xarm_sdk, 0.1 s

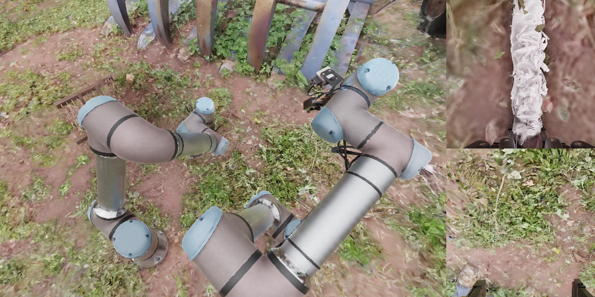R 374 -359 444, 45 -1 -89, 4 100 1, 88. L 550 60 12, 13 2 -99, 66 74 10, 23. Camera -145 -40 1075, 51 2 -86, 0 -100 -2
right.set_servo_cartesian([373.5, -358.8, 444.5, 179.4, 27.0, 177.7])
right.set_gripper_position(850)
left.set_servo_cartesian([549.8, 59.8, 12.0, 174.2, 4.6, 137.7])
left.set_gripper_position(228)

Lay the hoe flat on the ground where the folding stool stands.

left.set_servo_cartesian([550.0, 59.3, 15.5, 174.1, 4.6, 137.6])
left.set_gripper_position(3)
